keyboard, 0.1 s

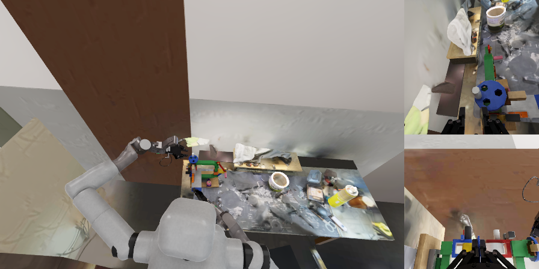R -29 1070 466, -71 1 70, -1 -100 0, 2. L -78 892 620, 84 51 18, 6 24 -97, 24. Camera 1193, 2 76 65, 100 -2 0

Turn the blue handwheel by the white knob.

R> x2 L> d3 r1 s1 k2
